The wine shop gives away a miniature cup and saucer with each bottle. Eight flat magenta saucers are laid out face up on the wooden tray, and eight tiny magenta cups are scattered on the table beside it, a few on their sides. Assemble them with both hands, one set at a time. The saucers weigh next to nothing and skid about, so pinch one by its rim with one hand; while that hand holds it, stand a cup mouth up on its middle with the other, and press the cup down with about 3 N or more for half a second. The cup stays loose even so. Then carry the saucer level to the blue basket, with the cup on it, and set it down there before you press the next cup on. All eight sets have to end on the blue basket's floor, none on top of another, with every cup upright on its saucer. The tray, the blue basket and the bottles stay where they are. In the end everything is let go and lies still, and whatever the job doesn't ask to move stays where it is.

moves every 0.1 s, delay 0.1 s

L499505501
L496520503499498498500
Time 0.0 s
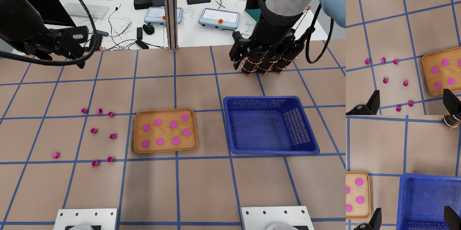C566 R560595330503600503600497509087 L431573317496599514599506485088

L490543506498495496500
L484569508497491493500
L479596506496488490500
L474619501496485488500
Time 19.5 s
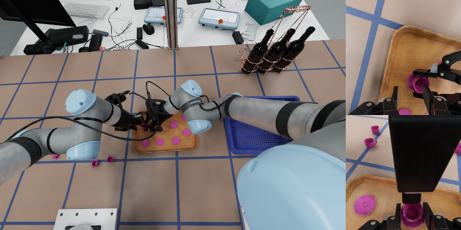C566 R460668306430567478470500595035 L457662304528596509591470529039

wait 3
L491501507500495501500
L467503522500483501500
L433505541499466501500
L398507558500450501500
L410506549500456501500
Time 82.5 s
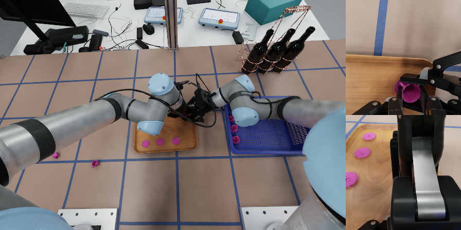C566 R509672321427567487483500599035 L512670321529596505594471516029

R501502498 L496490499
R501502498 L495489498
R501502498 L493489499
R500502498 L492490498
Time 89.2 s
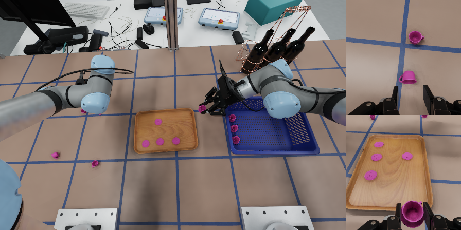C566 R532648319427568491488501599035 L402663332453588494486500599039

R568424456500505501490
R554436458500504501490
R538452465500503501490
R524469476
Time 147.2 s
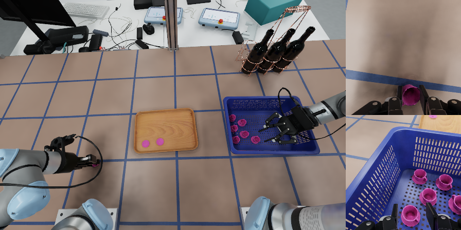C566 R594660290430567477470501595043 L407672264528596508591471528028

R508480503 L499481501
R509479503 L499480501
R509478503 L499479501
R507483503 L499483500
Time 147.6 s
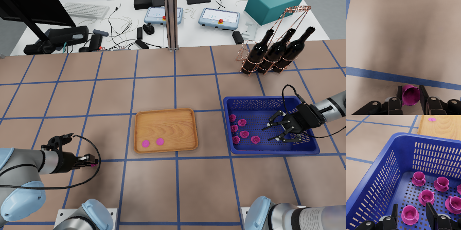C566 R596655291430567477470501595043 L407669264528596508591470528028

R505488502 L499488500
R503493501 L499493500
R502496501 L499496500
R502497501 L499497501
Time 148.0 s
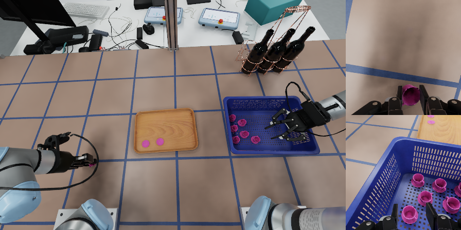C566 R597652291430567477470501595043 L407666264528596508591470528028

R502498501 L499498501
R501499501 L499498501
L499499500
hold
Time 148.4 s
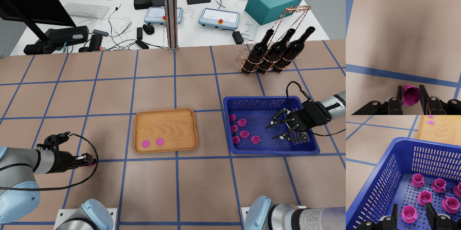C566 R597652291430567478470501595043 L407665264528596508592471528028

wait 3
R487496502
R455484507500499499500
R413470508
R376457503500498499500
R393463500
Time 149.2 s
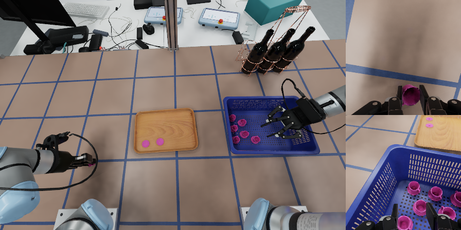C566 R588648293430568477470501595043 L407665264528596508592471527028

R388460492500498501500
R408467488
R433476489
R456485491
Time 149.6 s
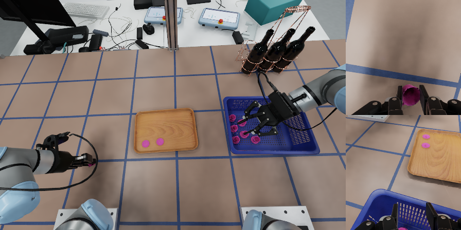C566 R562639292431568477468500595043 L407665264528596508592471527028

R476492494
R488496496
R494498498
R497500498
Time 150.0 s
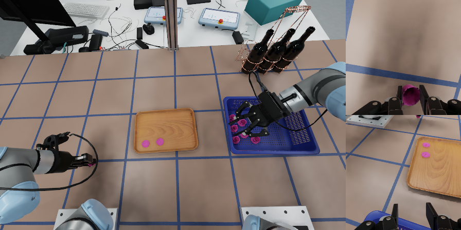C566 R554636291430568476468500595043 L407665264528596508592471527028

hold
hold
hold
hold
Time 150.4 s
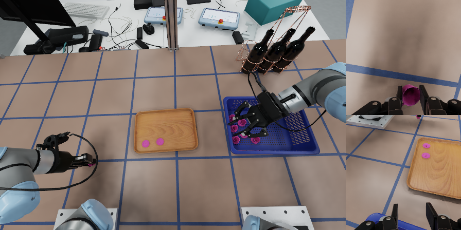C566 R554636290430568476468500595043 L407665264528596508592471527028

R498502502
R491507507
R478515514500500498500
R462525521500499497500
R444535526501499496500
R426542528501499496500
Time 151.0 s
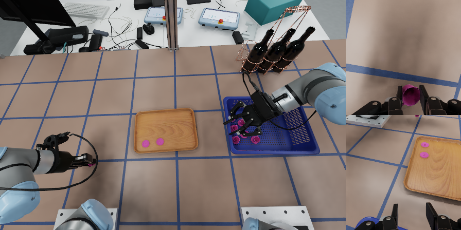C566 R550638292431568476468501595043 L407665264528596508592471527028

R409547525501499497500
R394550519
R383551509501498500500
R407539503
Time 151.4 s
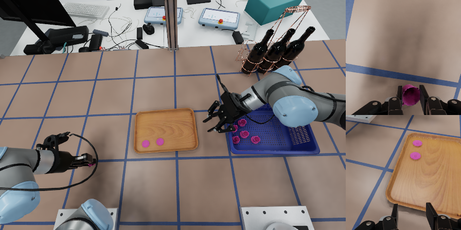C566 R529650299433571476467501594043 L407665264528596508592471528028

R404537493
R404535484500498502500
R401534476499498503500
R404532470499498503500
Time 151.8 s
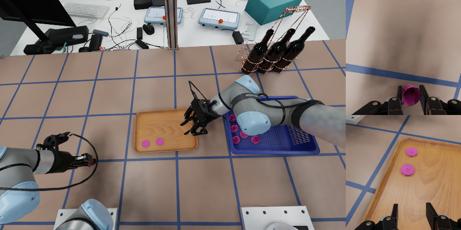C566 R505660298433570475466500594043 L407665264528596508592471528028

R417527469499498504500
R437520474499498503500
R459513482
R476508489
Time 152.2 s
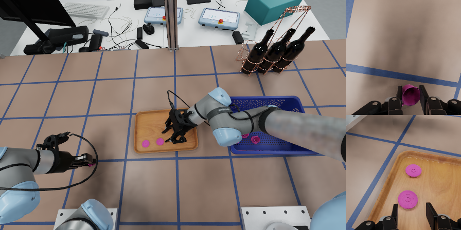C566 R485666291432568474464500593043 L407665264528596508592471528028

R488504495
R494502498
R497501499
hold
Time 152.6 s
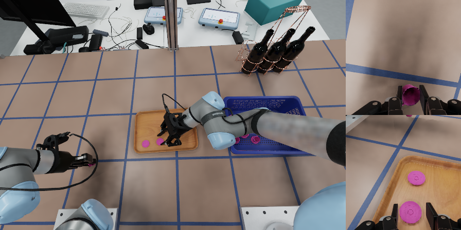C566 R480668289431568473463500593043 L407665264528596508592471528028

hold
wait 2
L501500502
L506499507
L513498514499500501490
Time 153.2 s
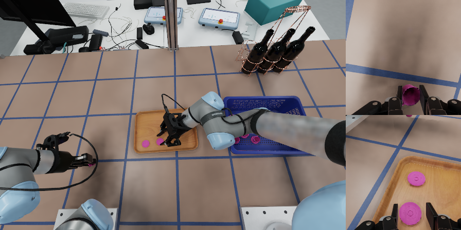C566 R480668289431568473463500593043 L407665264528596508592471527028

L523496523499499502490
L535495531499498503490
L547494538499497503490
L561494543499497503490
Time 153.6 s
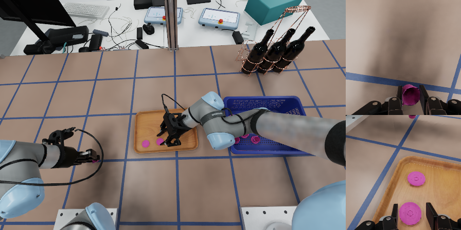C566 R480668289431568473463500593043 L412664269527596508592472528028

L575494545500496502490
L589494544500496502490
L601495539501496501490
L609496533501496500490
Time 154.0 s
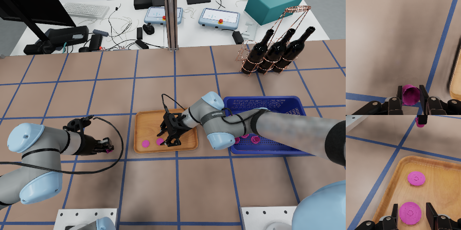C566 R480668289431568473463500593043 L428663279525597508591474531028

L612497524501496498490
L610498516501496497490
L601499508501497497490
L586499502501497497490
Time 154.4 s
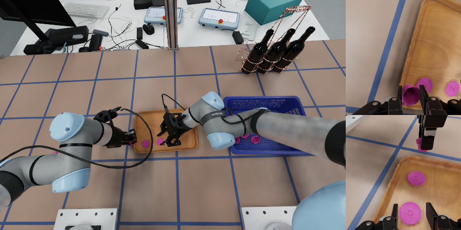C566 R480668289431568473463500593043 L454662287525596509590473534027

L565500499501498498490
L542500498
L525500498
L513500499
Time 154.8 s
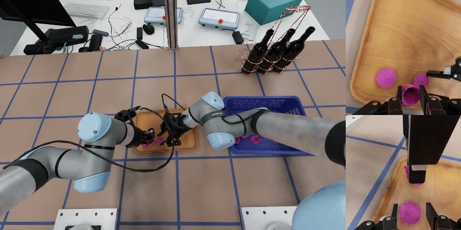C566 R480668289431568473463500593043 L471662287527596511589471535027

L506500499
L503500500
hold
hold
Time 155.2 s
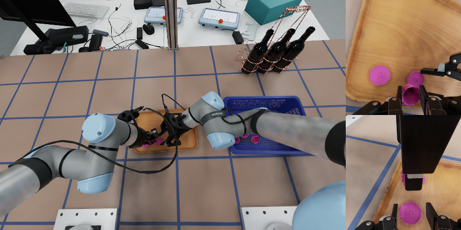C566 R480668289431568473463500593043 L473661287527596511589471536027

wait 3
R497505499 L502503501
R495510497 L505506502
R494512496 L506507503
R495513495 L509510504
R496512496 L511511504
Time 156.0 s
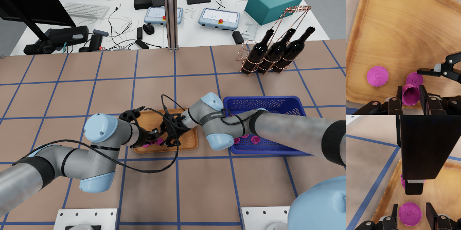C566 R479669289431568473463500593043 L474662287527596511589471536027

R498508497 L512513505
R498505498 L513514505
R499503499 L514514505
R499502499 L514515505
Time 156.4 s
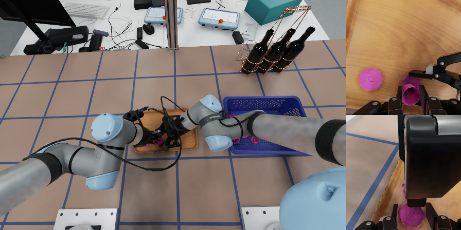C566 R479671288431568473463500593043 L477665288527596511589471536027

L512513504
L509512503
R500501500500500500482 L505510502
R500500500500500500482 L503508501
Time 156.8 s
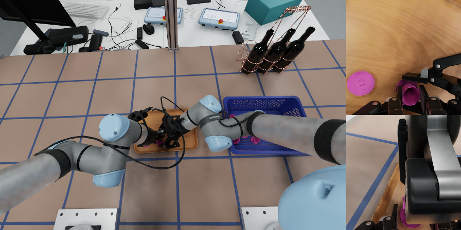C566 R478672288431568473463500593043 L480669289527596511589471536027

R500500500500500500482 L501506501
L501505500
R500500500500500500489 L500504500
R500500500500500500491 L500504500
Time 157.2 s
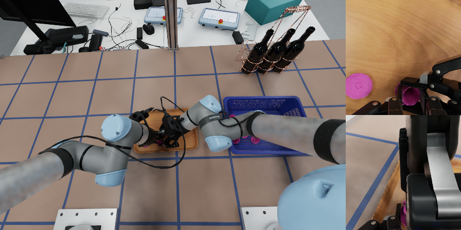C566 R478672288431568473463500593035 L480670290527596511589471536027

R500500500500500500491 L500503499
R500500500500500500491 L500503499
L500502498
L500502498
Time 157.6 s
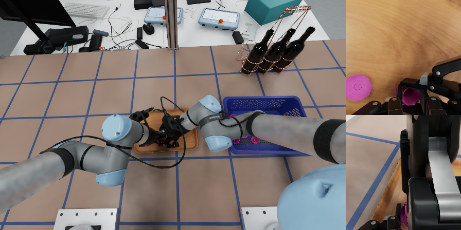C566 R478672288431568473463500593035 L481671290527596511589471535027

L499502498
L499502498
L499502498
L499502498
L499499498
L500497498
L500497498
L500497498
L500497499500500500514
L500497500500500500506
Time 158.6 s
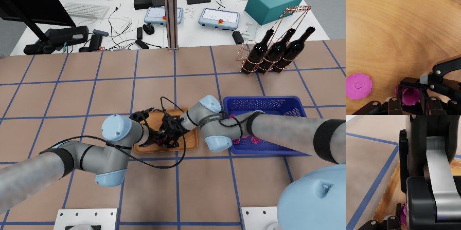C566 R478672288431567473463500593035 L481670290527596511589471536027

L499494499500500500506
L498492499500500500506
L497491499
L495490499
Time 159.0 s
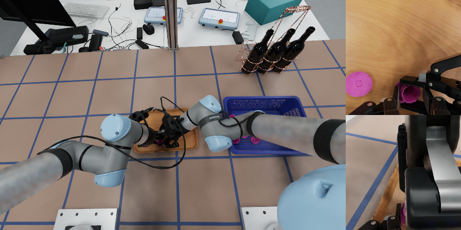C566 R478672288431567473463500593035 L481669289527596511589471536035

L494491499
L493492498
L493493498
R500499500 L493494497500500499505
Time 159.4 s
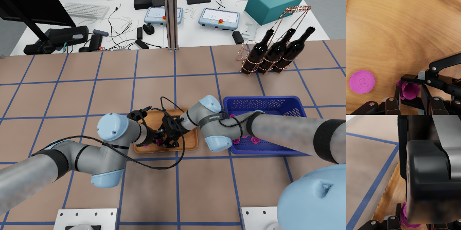C566 R478672288431568473463500593035 L479667289527596511589471536033

R500498500 L493495497500500500505
R500497500 L494496497500500500505
R500496500 L495496497500500500505
R500496500 L495497497
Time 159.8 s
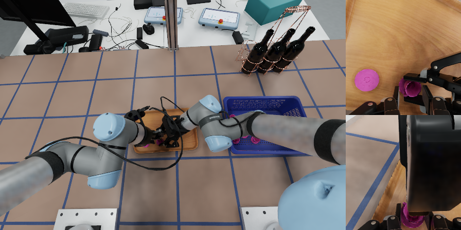C566 R478672288432568473463500593035 L478665289527596511589471536037

R500496500 L495497497
R500497500 L496498498
R500493500 L494495497
R500489500 L491493496
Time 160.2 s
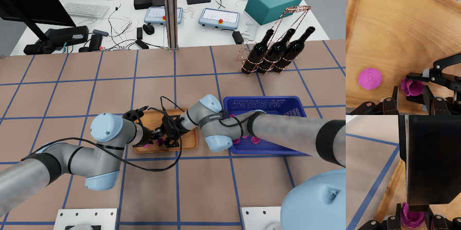C566 R478671288432568473463500593035 L477664288527596511589471536039

R500489501 L492494496
R500491501 L494495497
R500494501 L496498498
R500497501 L498500499
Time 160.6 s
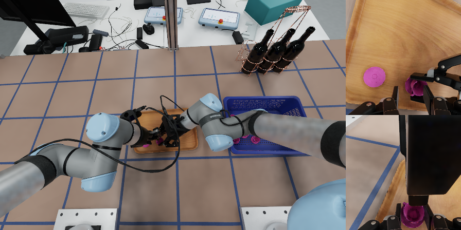C566 R479669288432568473463500593035 L475662288527596511589471536039

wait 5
L499500500
L496501501500501500500
L492501503500502500500
L486501506500504500500
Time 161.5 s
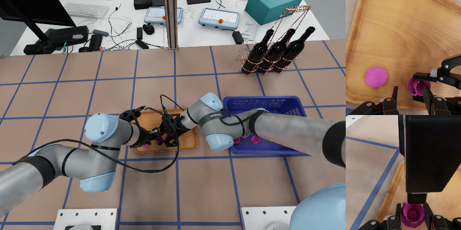C566 R479668288431568473463500593035 L474662287527596511589471535039

L480502508500505500500
L474502510500506501500
L468503512501508501500
L462503514501509501500
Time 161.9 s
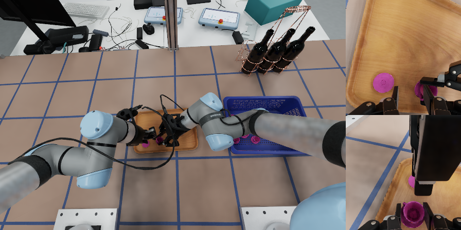C566 R479668288431568473463500593035 L470663289527596510590471532039

L456503516502510500500
L451503516502511500500
L446502516502512500500
L441502515503513500500
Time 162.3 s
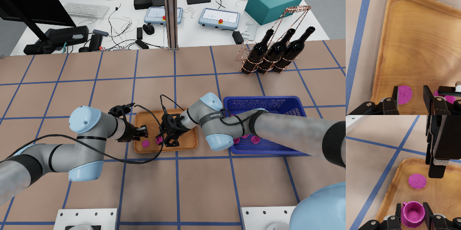C566 R479668288431568473463500593035 L460664292528596509593471524039

L437502514503514499500
L433502513504515499500
L430502511505516498500
L428502508505516498500
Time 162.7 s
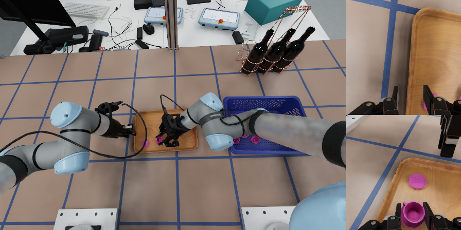C566 R479668288431568473463500593035 L445665295529595508595470513039

L426502505506517497500
L424501502507517497500
L423501499508517497500
L422500496509517496500
